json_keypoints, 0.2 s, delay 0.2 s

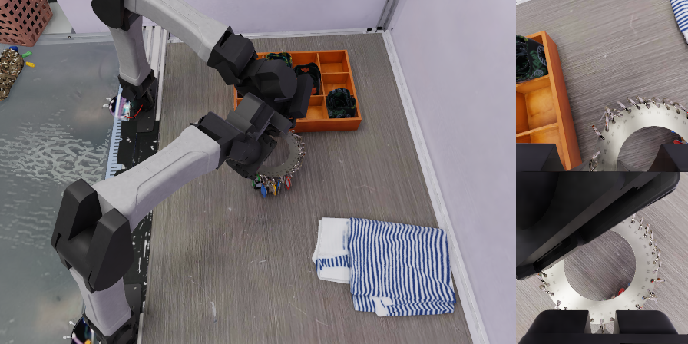R 297 8 100, 32 31 -89, 70 -72 0, 1. L 369 126 101, 54 -8 -84, -30 -95 -11, 28. Camera 291 -361 832, 3 45 -89, 100 -7 0
{"right": {"points": [258.0, -28.9, 207.2, 289.1, 16.1, 99.9, 304.0, 0.8, 99.9]}, "left": {"points": [304.1, 134.8, 201.7, 361.7, 102.9, 98.5, 376.3, 148.1, 103.7]}}

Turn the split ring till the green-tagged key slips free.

{"right": {"points": [232.6, -52.2, 191.9, 284.0, 11.5, 103.6, 298.0, -2.8, 103.7]}, "left": {"points": [304.5, 135.4, 202.5, 365.7, 115.6, 100.8, 371.9, 134.5, 102.8]}}
